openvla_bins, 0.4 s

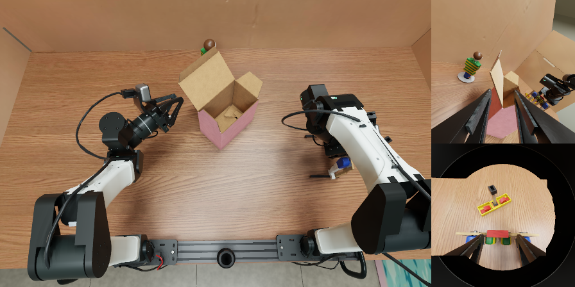R 380 1 679, 72 26 64, -1 93 -36, 58. L -110 -122 652, 70 -67 25, 58 34 -74, 39. Camera 784, 0 -35 -94

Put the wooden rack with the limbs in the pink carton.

129 127 128 131 128 130 158 128 128 128 128 128 128 108
